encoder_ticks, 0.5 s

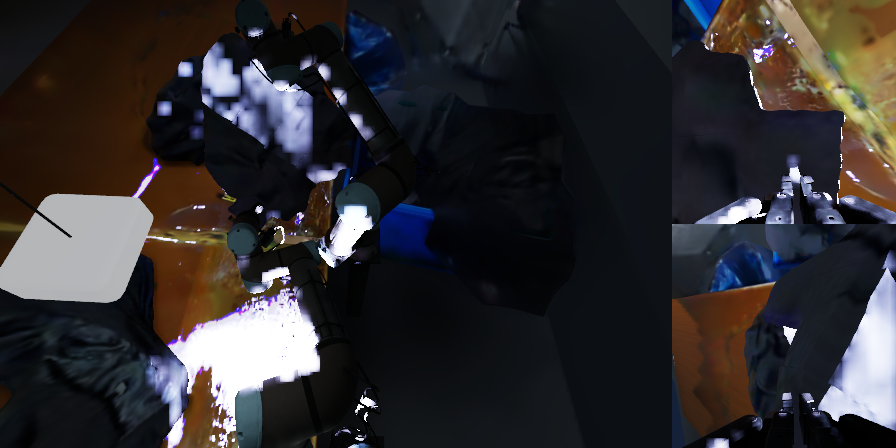R joints 45 -106 74 -99 -114 -54, 338 -682 656, 14 -70 -70, 5 71 -70, 9. L joints 21 -68 89 -159 -93 -35, 396 -314 303, 22 -70 -68, 64 63 -45, 9. Camera 72 310 1261, 3 -53 -85, -100 -5 0
2559,839,2895,924,756,1434,9,2291,1278,3063,238,989,1654,9

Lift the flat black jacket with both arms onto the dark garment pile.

2564,825,2959,789,695,1375,0,2286,1404,3011,99,911,1607,0
